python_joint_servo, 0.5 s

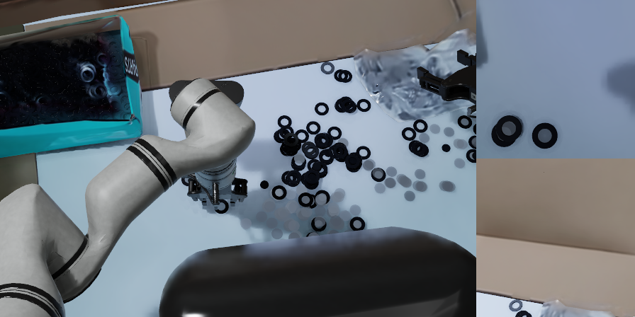R joints 0 122 -58 -95 -128 -66 130, 425 -318 142, 77 24 -60, 28 -96 -2, 63. L joints -57 -124 116 58 144 86 -223, 307 43 25, 1 0 -100, -17 -99 0, 38. Camera 45 51 928, 34 -5 -94, -15 -99 0
right.servo_j([0.003, 2.121, -1.020, -1.662, -2.239, -1.147, 2.269])
right.gripper.move(0.063)
left.servo_j([-0.996, -2.164, 2.018, 1.018, 2.509, 1.498, -3.893])
left.gripper.move(0.038)

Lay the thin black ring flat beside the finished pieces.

left.servo_j([-1.009, -2.133, 2.135, 1.015, 2.421, 1.435, -3.955])
left.gripper.move(0.037)
